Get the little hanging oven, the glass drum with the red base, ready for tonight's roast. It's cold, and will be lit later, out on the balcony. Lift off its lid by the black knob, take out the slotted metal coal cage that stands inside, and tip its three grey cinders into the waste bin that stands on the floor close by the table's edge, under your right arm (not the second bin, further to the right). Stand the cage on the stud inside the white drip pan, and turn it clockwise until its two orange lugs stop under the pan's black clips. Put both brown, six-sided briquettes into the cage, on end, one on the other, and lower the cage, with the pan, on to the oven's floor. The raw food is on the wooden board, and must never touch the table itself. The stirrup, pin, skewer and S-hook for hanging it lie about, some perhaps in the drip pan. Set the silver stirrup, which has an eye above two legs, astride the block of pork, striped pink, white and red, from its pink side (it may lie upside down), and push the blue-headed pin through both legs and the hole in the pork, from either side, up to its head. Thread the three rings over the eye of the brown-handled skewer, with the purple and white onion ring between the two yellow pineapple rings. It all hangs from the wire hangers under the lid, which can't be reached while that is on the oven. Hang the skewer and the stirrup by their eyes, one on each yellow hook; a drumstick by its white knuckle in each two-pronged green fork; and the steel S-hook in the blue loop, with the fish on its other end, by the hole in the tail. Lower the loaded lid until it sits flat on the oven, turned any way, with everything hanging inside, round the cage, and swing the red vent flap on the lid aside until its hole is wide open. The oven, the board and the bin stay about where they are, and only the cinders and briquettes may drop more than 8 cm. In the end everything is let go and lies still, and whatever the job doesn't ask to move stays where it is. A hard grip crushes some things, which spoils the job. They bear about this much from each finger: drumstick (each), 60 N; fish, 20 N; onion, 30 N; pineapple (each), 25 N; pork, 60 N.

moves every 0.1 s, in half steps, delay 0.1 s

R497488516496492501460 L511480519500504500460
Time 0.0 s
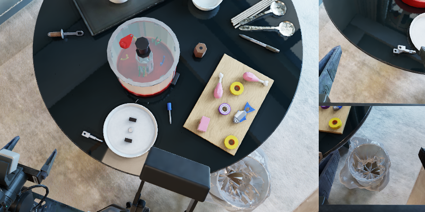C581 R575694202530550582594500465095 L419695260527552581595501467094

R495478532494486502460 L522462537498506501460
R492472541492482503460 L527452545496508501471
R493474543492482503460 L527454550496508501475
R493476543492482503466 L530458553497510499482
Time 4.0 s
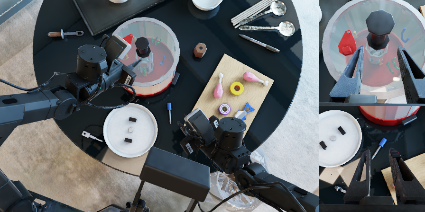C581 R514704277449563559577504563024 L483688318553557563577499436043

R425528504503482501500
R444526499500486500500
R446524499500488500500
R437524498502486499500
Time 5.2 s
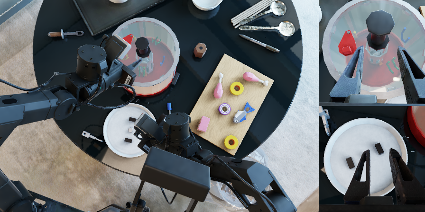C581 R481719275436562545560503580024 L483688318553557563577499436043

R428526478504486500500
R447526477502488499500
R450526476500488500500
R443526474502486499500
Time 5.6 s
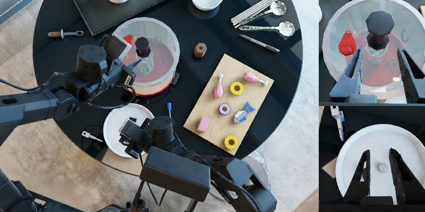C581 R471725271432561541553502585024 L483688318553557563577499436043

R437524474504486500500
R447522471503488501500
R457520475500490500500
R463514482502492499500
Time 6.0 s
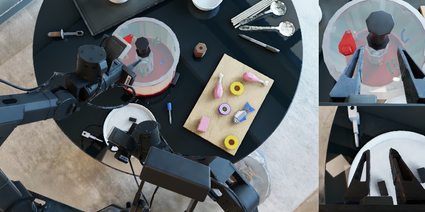C581 R461729267429560537547501588024 L483688318553557563577499436043

R466510483503492501500
R470512481503494501500
R477512483500494500500
R480508486
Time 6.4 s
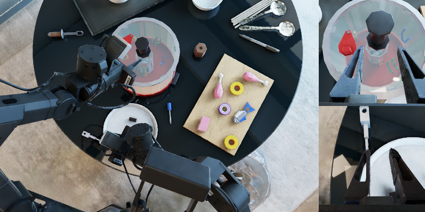C581 R456731265428559535544501590024 L483688318553557563577499436043

R481504490502496499500
R483504489502496499500
R483506487500494500500
R483504489
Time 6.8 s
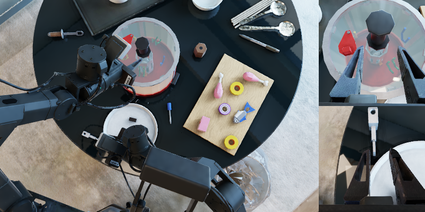C581 R453733263427559534542500591024 L483688318553557563577499436043

R488502492
R493502492
R495500493
R496500495
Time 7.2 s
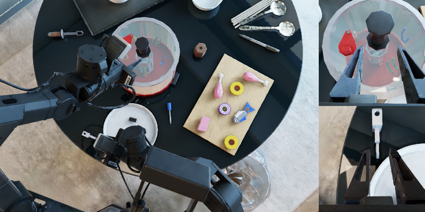C581 R452733263427559534542500591024 L483688318553557563577499436043

R496500495
R496500495
R496500495
hold
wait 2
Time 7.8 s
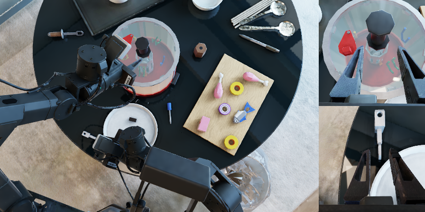C581 R451733262426559533541500591024 L483688318553557563577499436043

hold
R490514508 L508510516
R480524516 L515518529
R478530517501500497500 L517520534501498502500
R485520512 L511522524
R488514513 L509516518
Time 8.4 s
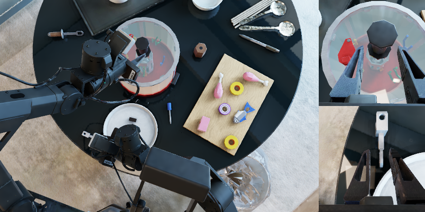C581 R447737264426559533540500592024 L486690323553556564577500437043

R488510513 L506514517
R489512510 L508516516
R489510506 L507514512
R489508506 L507512512
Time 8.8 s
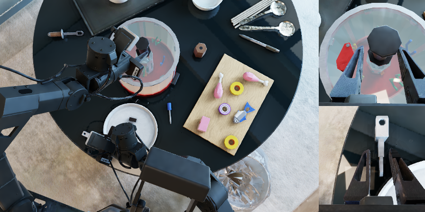C581 R445739265426559533540499592024 L488692325552557564578500437043

R487506505 L507512512
R487506505500498500500 L507514512
R492504503 L503512509
R496502501501500502476 L500508506500500500460
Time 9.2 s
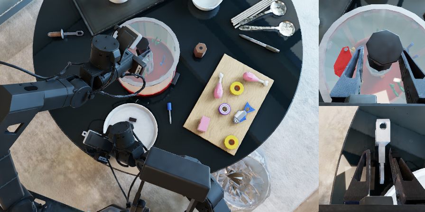C581 R443740266427560532540499592018 L489693326552557564578500437036

R499500503501500502476 L497504503500500500460
R501500502500500500488 L497504503500500500471
R500500500500500500494 L497504503500498500475
R500500500500500500494 L497502503500498500475
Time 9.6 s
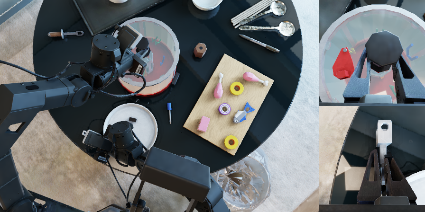C581 R443740266426559533540499592007 L489693327553556564577500437026

R500500500500500500494 L499502503500500500475
hold
L497502503
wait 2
R503470501500502500494 L500470500
R503440503 L501440497
R515424505489510506494 L484422491
R526422512483520511494 L464406490505500496490
R535450513482520509494 L446416488510502492490
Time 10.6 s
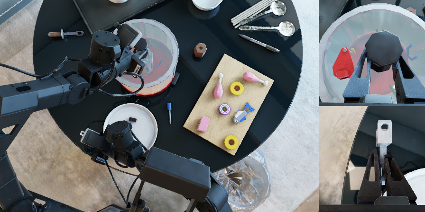C581 R445728267426559533547509588007 L484686324551561561577500436026

R534478506481516507494 L438436482509502490490
R534492506481516507494 L431464474506502493490
R525498506486512503494 L453474481505502496490
R523492504487512505494 L452470486507502495490
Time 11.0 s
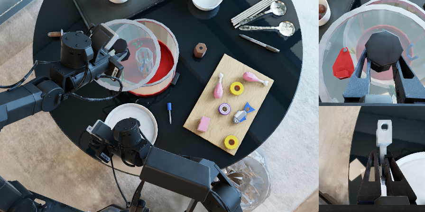C581 R451727267428561533554521581007 L472684320552561560576500435026

R525484506484514508494 L444470482508506493490
R528482507484516508494 L430472479509504495490
R522488509489512504494 L451472488509500497490
R522490507489510504494 L453478489509502497490
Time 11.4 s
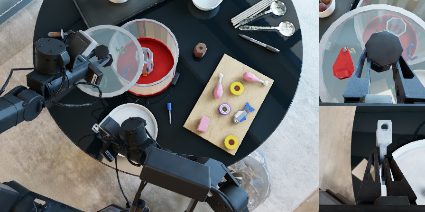C581 R454725268428561533560530575007 L461684316553561559575499434026

R525488506484514508494 L448484485509508495490
R533488507482516509494 L430490483508504497490
R524490506489512504494 L452486490508502497490
R522488507489512504494 L452496492506502500490
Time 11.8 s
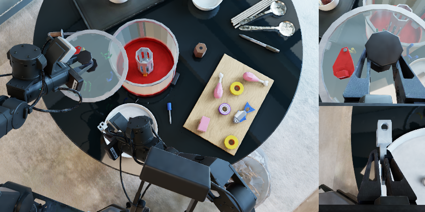C581 R459724268428561533564540566007 L450685313555560558573498432026

R525490504483514506494 L449504489506508498490
R529488504482516509494 L435512490506506500490
R524490506489512506494 L454504496506502500490
R521492505489510504494 L460518502506504500490
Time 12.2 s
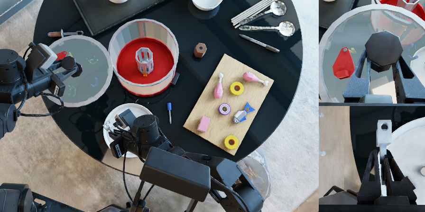C581 R463723268429562533568549555007 L439689311557560556571498430026

R524490506484514508494 L460528502508510499490
R531488508482516509494 L448542502504508500490
R524490508489512504494 L464530501
R523490504489512504494 L480532510504506499490
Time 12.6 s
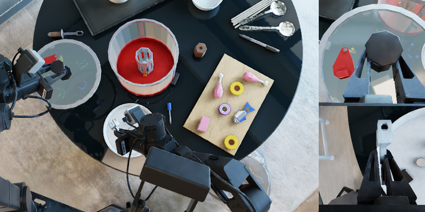C581 R467721269429562533570557544007 L430697310560559554568497427026

R525492504483514506494 L487542516506510500490
R529490504482516509494 L481560518504510500490
R524492506489512506494 L489542510502508499490
R523492504489512504494 L504540516502508499490
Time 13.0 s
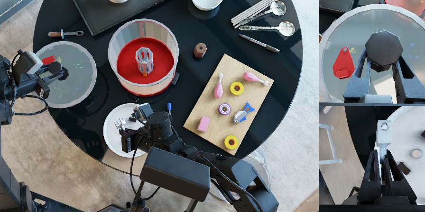C581 R471721270429563533571564531007 L426708312562559552566497425026

R525492506484514508494 L516544526506510498490
R531490508482516509494 L520560531504510499490
R524492506489512504494 L518540519504508499490
R527492505485514506494 L516534509504506499490
